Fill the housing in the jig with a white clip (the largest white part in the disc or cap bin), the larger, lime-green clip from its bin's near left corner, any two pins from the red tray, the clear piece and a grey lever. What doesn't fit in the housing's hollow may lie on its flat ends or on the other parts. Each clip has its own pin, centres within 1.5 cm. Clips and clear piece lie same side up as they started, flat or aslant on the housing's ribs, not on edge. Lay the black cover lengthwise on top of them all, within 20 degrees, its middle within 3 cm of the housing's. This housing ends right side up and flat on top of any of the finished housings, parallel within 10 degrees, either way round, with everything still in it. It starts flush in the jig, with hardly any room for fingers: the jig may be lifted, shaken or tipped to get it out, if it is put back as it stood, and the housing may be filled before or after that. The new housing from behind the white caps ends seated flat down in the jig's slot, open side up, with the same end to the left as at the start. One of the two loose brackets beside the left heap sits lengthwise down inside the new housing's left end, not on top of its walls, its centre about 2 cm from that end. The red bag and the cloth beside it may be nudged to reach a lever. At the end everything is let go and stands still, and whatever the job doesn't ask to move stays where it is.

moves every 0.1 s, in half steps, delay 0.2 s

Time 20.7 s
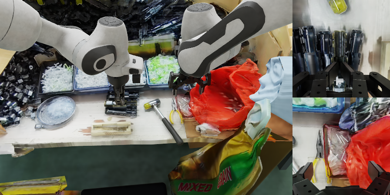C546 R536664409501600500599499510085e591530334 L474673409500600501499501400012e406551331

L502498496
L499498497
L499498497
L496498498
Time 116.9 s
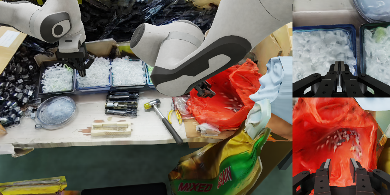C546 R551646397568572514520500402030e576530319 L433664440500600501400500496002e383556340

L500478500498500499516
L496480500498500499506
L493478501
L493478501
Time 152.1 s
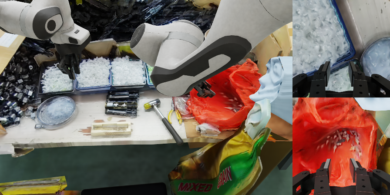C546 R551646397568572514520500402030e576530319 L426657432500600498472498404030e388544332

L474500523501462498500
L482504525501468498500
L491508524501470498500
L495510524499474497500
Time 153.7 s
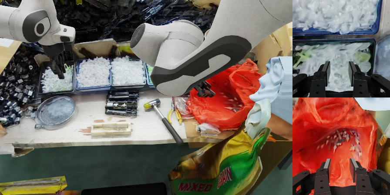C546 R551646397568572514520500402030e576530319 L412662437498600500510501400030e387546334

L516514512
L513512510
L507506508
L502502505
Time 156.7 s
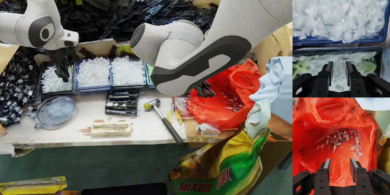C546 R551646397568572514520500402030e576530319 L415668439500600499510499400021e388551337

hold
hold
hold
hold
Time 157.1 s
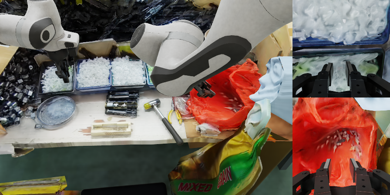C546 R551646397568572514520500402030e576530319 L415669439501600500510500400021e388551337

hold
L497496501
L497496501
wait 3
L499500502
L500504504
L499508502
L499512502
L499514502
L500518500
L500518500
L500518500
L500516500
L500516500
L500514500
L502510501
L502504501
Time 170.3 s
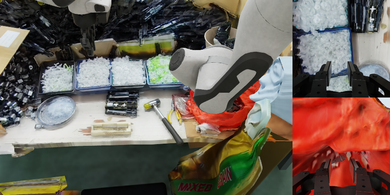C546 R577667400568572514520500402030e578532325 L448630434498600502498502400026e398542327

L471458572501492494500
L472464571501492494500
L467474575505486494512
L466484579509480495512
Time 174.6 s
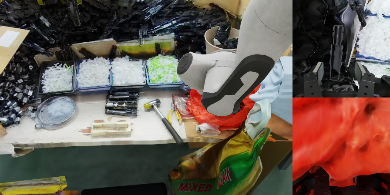C546 R584673400569572512519498402030e577534328 L431619468498598517522517404050e398565342

R507524508
R508524506
R507520508
R506516507
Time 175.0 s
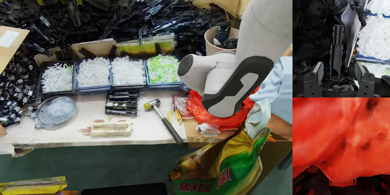C546 R585674400569572512520497402030e577534329 L431619468498598517522517404050e398565342

R506516507
R506516507
R506516507
R506516507
R505514504
R504510502
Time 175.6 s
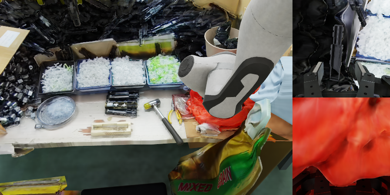C546 R585675400568572513520498402030e577534329 L431619468498598517522517404050e398565342

R501506498
R501504498
hold
hold
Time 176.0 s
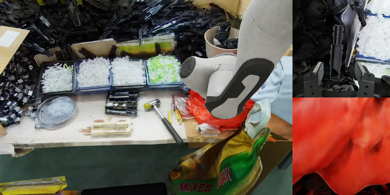C546 R586676401568572514520500402030e576535330 L431619468498598517522517404050e398565342

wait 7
R499502497499500497470
R499502497499500497470
R499500497498500499473
R498500499500500500478
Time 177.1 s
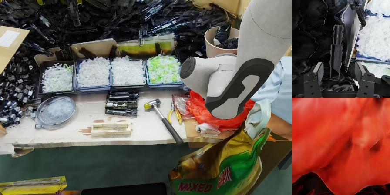C546 R586676401568572514520500402024e576535330 L431619468498599517521517404050e398565342

R498500499498500499478
R498500499498500499478
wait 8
R495490497
R492480494
R460448490
R431418488
R403386486
R387364487
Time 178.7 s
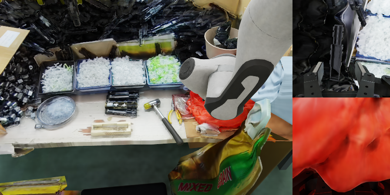C546 R585676400569571514520500402022e576535329 L431619468498599517521517404050e398565342

R417386494
R422386497
R423386500
R442408502495500502490
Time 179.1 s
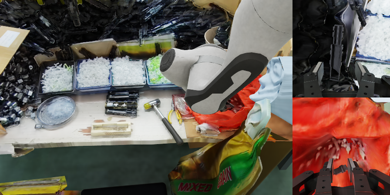C546 R570663398569571516521502402022e577531323 L431619468498599517521517404050e398565342

R460430501495500502490
R482452501493500501490
R496464500491500500490
R499468502493500501490
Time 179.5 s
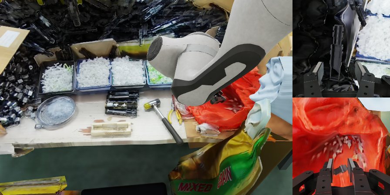C546 R562655398568571516521503402022e578529320 L431619468498599517521517404050e398565342

R497468501493500501490
R497470503
R497476503
R499486502
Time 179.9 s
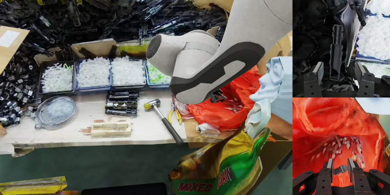C546 R562653398569571515521501402022e579529320 L431619468498599517521517404050e398565342

R501496498
R502502496
R502506496
R502506496
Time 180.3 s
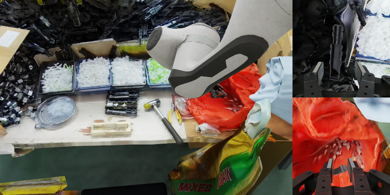C546 R561650398568572514521500402022e581528320 L431619468498599517521517404050e398565342

R501506498
R503506499
R503504499
hold
hold
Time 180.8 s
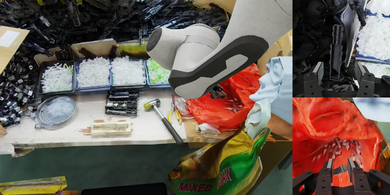C546 R561650398568572514521499402022e581528320 L431619468498599517521517404050e398565342

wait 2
R470504508502490501490
R439504513502478501490
R416506519503470499490
R400506526501462498490
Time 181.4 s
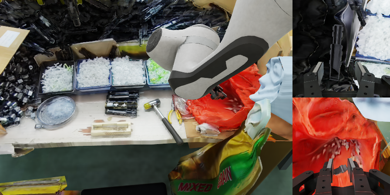C546 R561650397568572514521499402022e581528319 L431619468498599517521517404050e398565342

R394506530502460496490
R397506532502460496490
R398506534502460496490
R395506535501458498490
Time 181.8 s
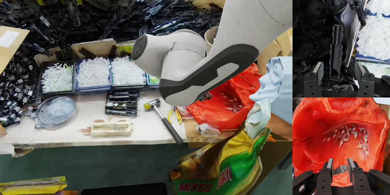C546 R548651398564573524537499407022e577529319 L431619468498599517521517404050e398565342

R398504534501460498490
R396504534502460496490
R395504533503458497490
R395504533503460497490
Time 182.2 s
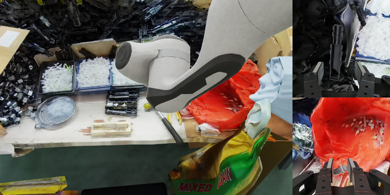C546 R535652400559573534551499414022e573532319 L431619468498599517521517404050e398565342

R393504532503460497490
R393504532502458496490
R395504533502460496490
R393504532503460499490
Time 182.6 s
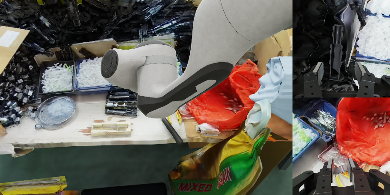C546 R520653402551573546567499426022e568535319 L431619468498599517521517404050e398565342

R389504530503458499490
R392502529503460497490
R390506528503458497490
R387508529503456497490
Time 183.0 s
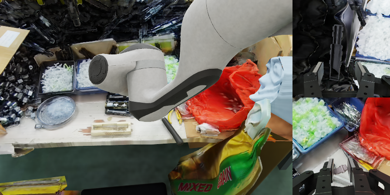C546 R508653405543573553578499438022e565538320 L431619468498599517521517404050e398565342

R396510529503460497490
R418528524503470497490
R440542521503478497490
R454550518503484497490
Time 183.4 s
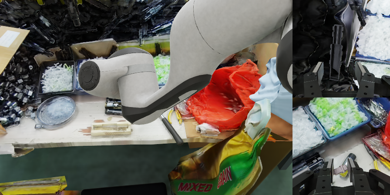C546 R493655407531573560589499455022e560543321 L431619468498599517521517404050e398565342

R461548517503488497490
R466536517504490500490
R471528515504492500490
R474520514504492500490
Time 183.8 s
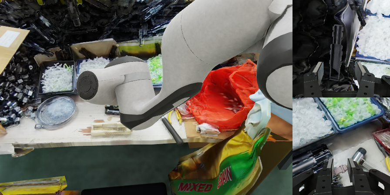C546 R489663408529573562592498460022e557548323 L431619468498599517521517404050e398565342

R478516514505494503490
R479514512505494503490
R481514513505494503490
R483514512505496503490
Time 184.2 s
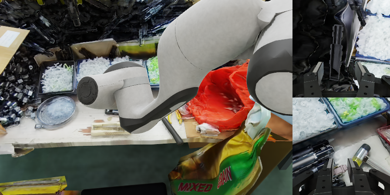C546 R488667408529573562592497461022e555551324 L431619468498599517521517404050e398565342

R483512514505496503490
R483508514507496503490
R482502516507496503490
R483498514507498503490
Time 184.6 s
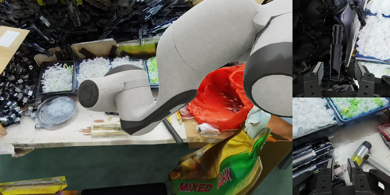C546 R488669407529574561592496462022e554552324 L431619468498599517521517404050e398565342

R483496514507498503490
R483496514507498503490
R483496514507498503490
R486498511505498503490
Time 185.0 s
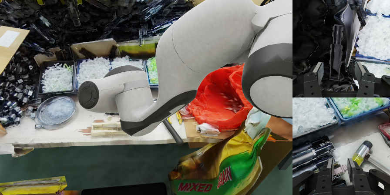C546 R487670407528573562592496462022e554552324 L431619468498599517521517404050e398565342

R490500508
R494500504
hold
hold
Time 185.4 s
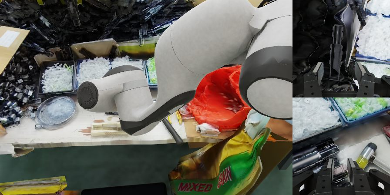C546 R486669409527572564593498462022e553553324 L431619468498599517521517404050e398565342

hold
hold
hold
hold
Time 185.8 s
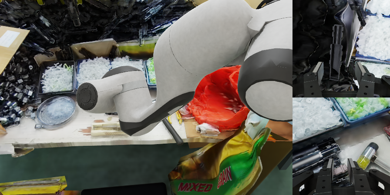C546 R485670409527572564593499463022e553554324 L431619468498599517521517404050e398565342

R500502500
R500506500
R500508500
R499512502
R500514500
R500514500
R500512500
R500506500
hold
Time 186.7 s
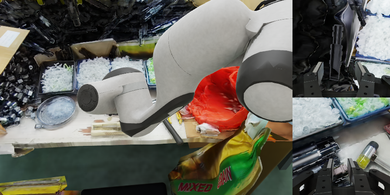C546 R486671409527572564593498463022e553554324 L431619468498599517521517404050e398565342

hold
hold
R499502502500500500514
R499502502500500500509
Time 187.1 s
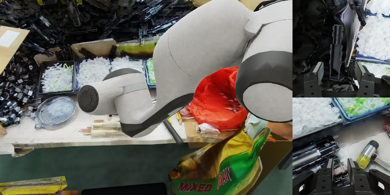C546 R486672409527572564593498463022e552555324 L431619468498599517521517404050e398565342

R499502502500500500509
hold
hold
hold
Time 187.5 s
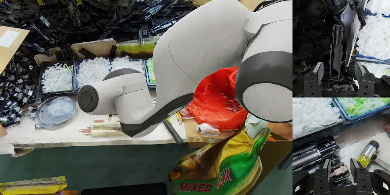C546 R485672409527572564593499463032e552555324 L431619468498599517521517404050e398565342

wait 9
R501492498
R503482497
R503454497
R504428495
R516410508497504501500
R533404520493508501500
R553428538486516502500
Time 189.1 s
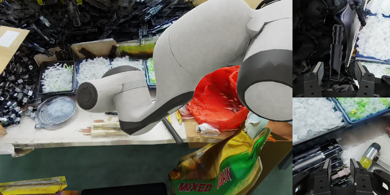C546 R484668410526572565593501462031e553553324 L431619468498599517521517404050e398565342

R570456550479524503500
R571480551477526502500
R568492553476528504500
R559498554476528504500
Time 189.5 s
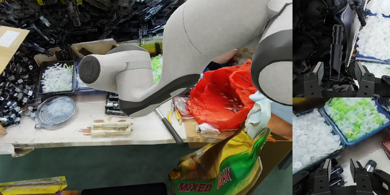C546 R488658417527574562590504456031e557549326 L431619468498599517521517404050e398565342

R549500551478526505500
R530502531481518502500
R523506526483516503500
R518508519481516502500
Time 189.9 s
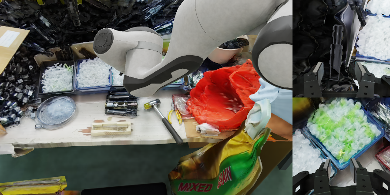C546 R499656430532580550581504442031e562549333 L431619468498599517521517404050e398565342

R517508516481516502500
R515506516483514503500
R513506515483510503500
R509504509484508501500
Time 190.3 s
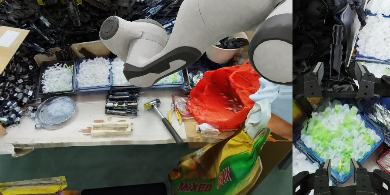C546 R503657435534583544576503435031e563552337 L431619468498599517521517404050e398565342

R503504499487506500500
R501508494487502499500
R498512490489500499500
R501516489490498498500
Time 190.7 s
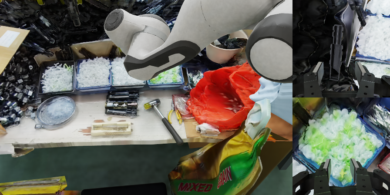C546 R505657439534585540572503431031e564554340 L431619468498599517521517404050e398565342

R502518490490498498500
R502514492490498498500
R499510493489498499500
R497504492491498500500
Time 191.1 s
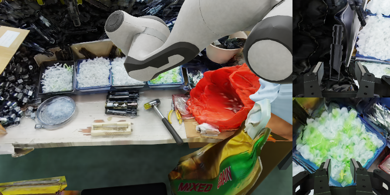C546 R506659439535585539572502431031e563555340 L431619468498599517521517404050e398565342

R496502489491498500500
R494500489491498500500
R495502487491498500500
R496500489492498498500
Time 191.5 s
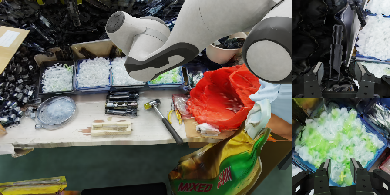C546 R507660440535585539572502430031e563555341 L431619468498599517521517404050e398565342

R500500491494500499500
R500500496
hold
hold
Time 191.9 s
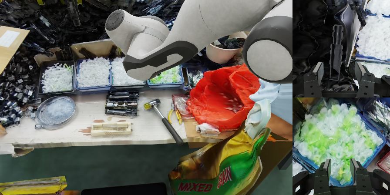C546 R506660438534587536572500431031e563555341 L431619468498599517521517404050e398565342

hold
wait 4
R501500498494486499500
R501500498487472500500
R502500496481460502500
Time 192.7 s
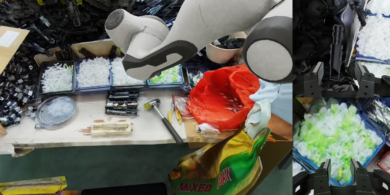C546 R506660438535587535573499431031e564555341 L431619468498599517521517404050e398565342

R502498496479456503500
R506496492478452505491
R507494485476452504491
R507492481476450504494
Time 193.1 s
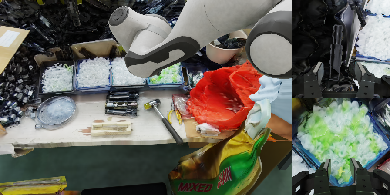C546 R505661439529590533584492446030e566555343 L431619468498599517521517404050e398565342

R506492478476450504500
R506492478478450505500
R506494478478450505500
R506494478478450505494
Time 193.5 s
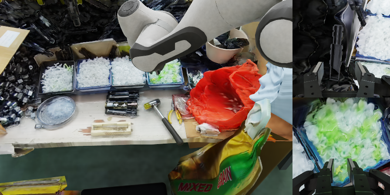C546 R505661439522594526594487469022e570554346 L431619468498599517521517404050e398565342

R506494478478450505494
R505494480478450505500
R507496481478452505500
R507496479477452502500
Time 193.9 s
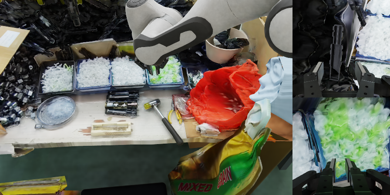C546 R505661438514597519599487494016e575553349 L431619468498599517521517404050e398565342

R507498479478452501500
R504498482478452501493
R500500487478452501493
R496502489477452502500
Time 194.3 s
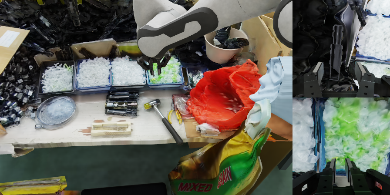C546 R507661436509599510597489519015e579553352 L431619468498599517521517404050e398565342

R495506491475450502500
R494508493475450502500
R494510495477452502500
R490514498481464502500
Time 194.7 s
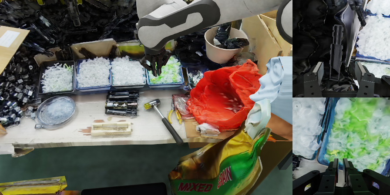C546 R507660435508600501591493541009e581555354 L431619468498599517521517404050e398565342

R489520499488474503500
R489522499493484501500
R491522496496490500500
R494522493498494499500
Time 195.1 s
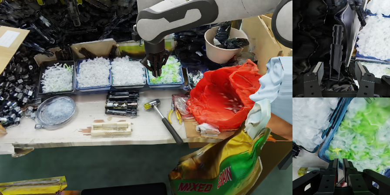C546 R508661434508599491580499559009e581559357 L431619468498599517521517404050e398565342

R496514494
R495508496
R495504497
R495502497
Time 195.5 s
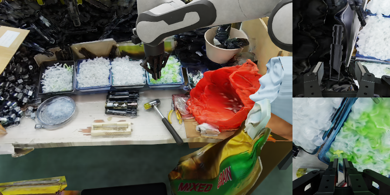C546 R507664434508599490579500561009e581562358 L431619468498599517521517404050e398565342

R495502497
R495504496
R496504498
R498504499
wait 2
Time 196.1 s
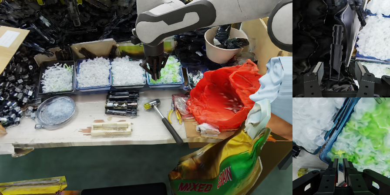C546 R507664433507599490579501562009e581562358 L431619468498599517521517404050e398565342

hold
hold
hold
hold
